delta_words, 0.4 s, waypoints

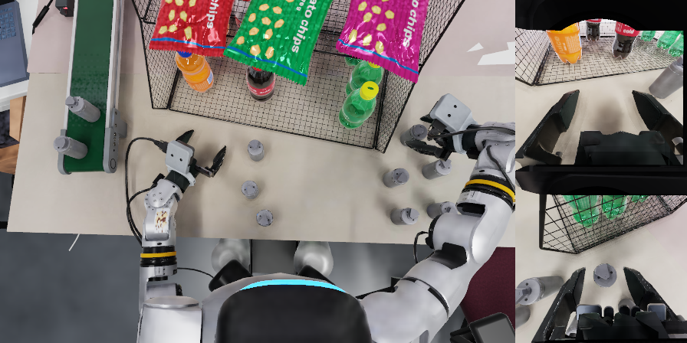R 299 650 198, -52 77 37, 59 1 81, 59. L -149 681 190, 45 34 83, 89 -5 -46, 82. Camera 707, -5 98 18, 100 5 0

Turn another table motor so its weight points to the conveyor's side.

R right 26 up 43 near 28 tipnear 9 cw 13 tipright 9 open 1
